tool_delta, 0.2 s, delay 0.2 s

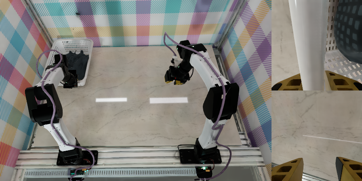R 171 795 517, -33 94 -2, 94 33 1, 39. L -370 884 580, 4 94 34, 1 -34 94, 18. Camera 965, -2 86 51, 100 2 0

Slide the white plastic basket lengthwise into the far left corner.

R500500500500500500501 L512498467502504496522
